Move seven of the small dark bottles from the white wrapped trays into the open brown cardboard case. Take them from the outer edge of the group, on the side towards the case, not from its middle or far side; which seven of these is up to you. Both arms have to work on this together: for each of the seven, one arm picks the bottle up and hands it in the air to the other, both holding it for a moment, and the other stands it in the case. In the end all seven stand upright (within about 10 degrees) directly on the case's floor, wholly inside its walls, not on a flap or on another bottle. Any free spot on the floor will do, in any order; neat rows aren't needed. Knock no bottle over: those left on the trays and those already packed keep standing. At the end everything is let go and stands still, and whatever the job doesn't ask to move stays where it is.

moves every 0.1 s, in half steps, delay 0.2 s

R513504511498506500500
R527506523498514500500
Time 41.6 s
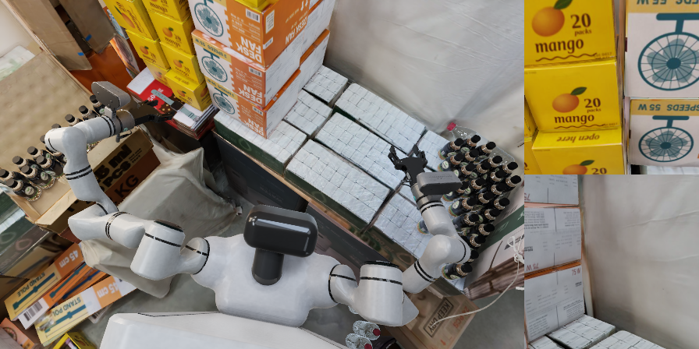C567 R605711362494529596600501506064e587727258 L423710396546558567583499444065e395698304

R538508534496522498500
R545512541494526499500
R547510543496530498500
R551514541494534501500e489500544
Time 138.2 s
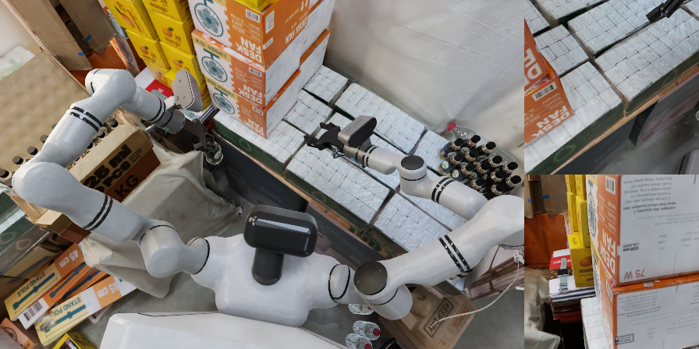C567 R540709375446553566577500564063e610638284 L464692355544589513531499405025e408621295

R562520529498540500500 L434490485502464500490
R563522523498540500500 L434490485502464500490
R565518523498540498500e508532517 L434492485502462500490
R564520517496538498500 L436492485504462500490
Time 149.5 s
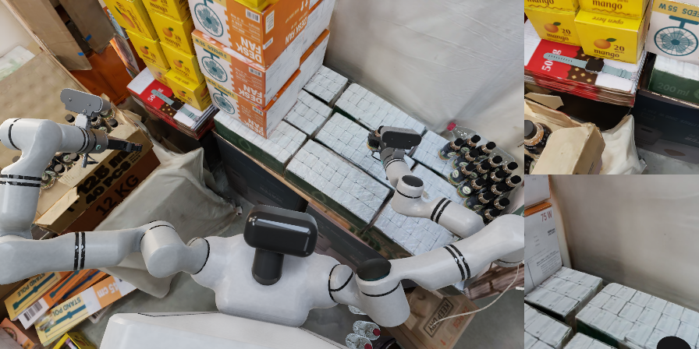C567 R592724381507557582600500492041e619654279 L411694355516589542594498467044e393636271

R437478493500466500490 L569486508500536500500
R437472493502466500490 L569486506500536500500
R435472491502466500490 L569488506500534500500
R435472491502466500490 L571488506502536500500
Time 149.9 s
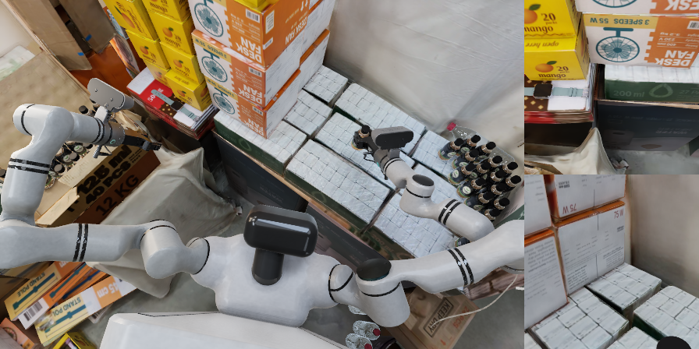C567 R578720379485558580598500518041e618649276 L426692356526589536582498443044e395633277

R432470489502466502490 L569486508502536498500
R434468489504466502490e471450513 L569486508500534498500
R430466490504466502490 L569488508500534500500
R430468486504466498490 L571488506502536500500
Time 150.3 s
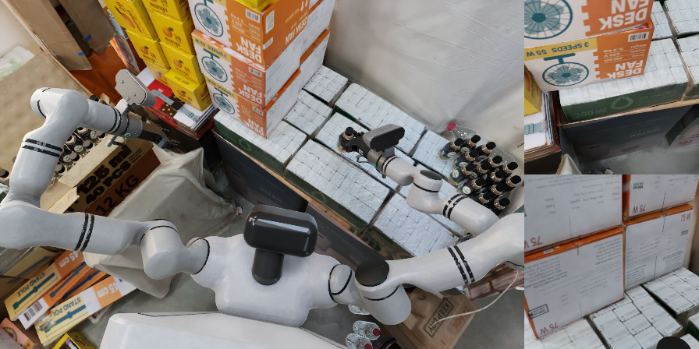C567 R564717376465558574591501542041e614640276 L440690357535589528565498424044e399627284

R428466486504466500490 L569488506500534500500
R428470482504466500490 L569490506500534500500
R433478477502464498490 L569494504500534500500
R433480475502466498490 L567496505498532500500
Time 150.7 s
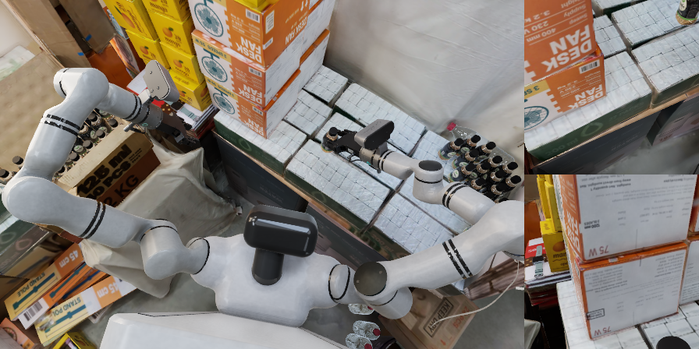C567 R550712372449557564579501562041e609634280 L454687359542589519543500410044e406621293

R435480477504468498490 L567496505498532500500
R433482473500468500490 L569498502498534500500
R435482475500470500490 L569500502498534500500e560490548
R433482475500470500490 L568504500498532500500e560494548
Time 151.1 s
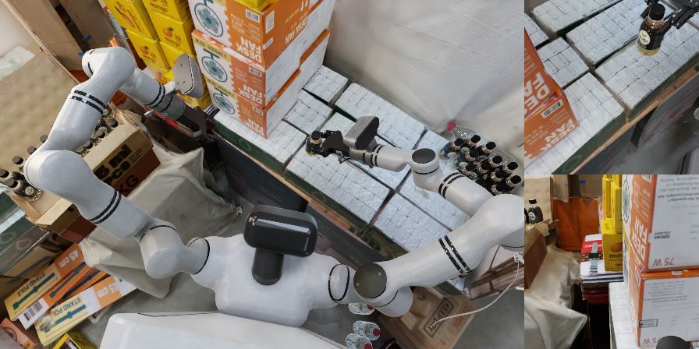C567 R537709366435557550562500579041e607633284 L469685360545589509519500402044e416618303

R431480478500470500490 L570504500500530500500
R431480480502472500490e485508532 L570506500500530498500
R429482480502474500490e484508534 L568510500498530500500
R432484485500478500490 L566518497498526500500
